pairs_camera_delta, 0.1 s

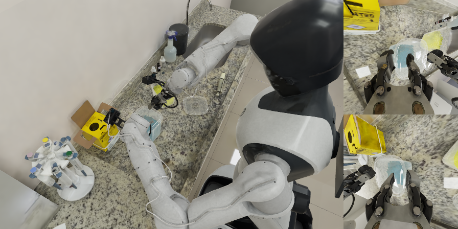R -100 -39 1073, -64 48 60, 52 -30 80, 30. L -176 44 1010, -18 -5 98, 51 -86 5, 32. Camera 996, 0 -60 -80

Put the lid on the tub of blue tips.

R: position x=+0 y=+4 z=+0 rotation rx=-0.1 ry=-0.3 rz=-0.1 grip=-1 | L: position x=+2 y=+1 z=+1 rotation rx=+0.1 ry=+0.3 rz=+0.1 grip=-2
